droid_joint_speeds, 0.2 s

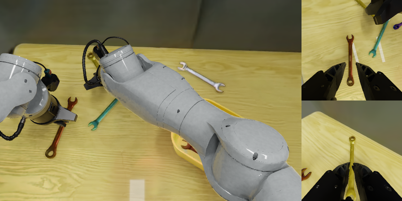R joints -29 -100 12 -36 75 39 -17, 583 148 13, 48 31 -82, 53 -85 0, 11. L joints -3 -31 26 -99 -125 48 35, 429 254 52, 16 -5 -99, -27 -96 1, 26. Camera 105 19 805, 45 0 -89, -1 -100 0

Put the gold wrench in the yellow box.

[-0.01, 0.56, 0.23, -1.13, 0.25, 0.40, -0.57, 1.00, 0.00, 0.00, 0.00, 0.00, 0.00, 0.00, 0.00, 0.66]
